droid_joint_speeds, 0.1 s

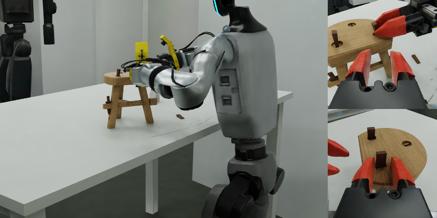R joints -49 -30 41 -33 70 39 -33, 284 75 164, 62 74 -24, 77 -64 -1, 21. L joints 21 68 22 -40 -64 16 -28, 241 124 160, 63 -75 -18, -76 -65 0, 25. Camera -548 1095 352, 57 -79 -23, -81 -59 1

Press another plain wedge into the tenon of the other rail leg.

[-0.03, 0.03, -0.01, 0.01, 0.02, 0.02, -0.02, 0.69, 0.00, 0.00, 0.00, 0.00, 0.00, 0.00, 0.00, 0.71]
